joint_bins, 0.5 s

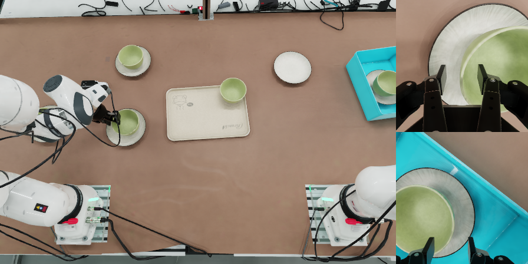R joints -20 18 -20 -121 24 137 -11, 459 -867 126, 11 12 -99, -71 -68 -16, 45. L joints -16 0 -1 -163 -40 164 21, 341 421 59, 0 -19 -98, -1 -98 19, 45. Camera -39 22 1038, 32 2 -95, 0 -100 -2

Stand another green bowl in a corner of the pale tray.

128 131 129 129 129 129 127 130 128 128 128 128 128 128 128 131
